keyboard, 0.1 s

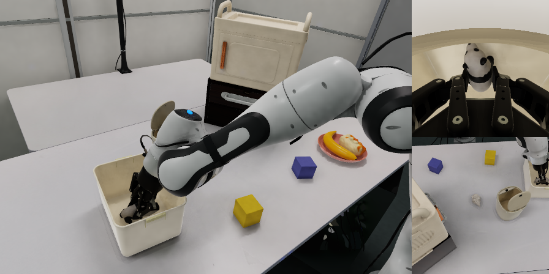R -150 643 551, -40 91 -9, 49 13 -86, 37. Camera 674, 5 56 83, 100 -9 0

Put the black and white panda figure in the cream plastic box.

> z17
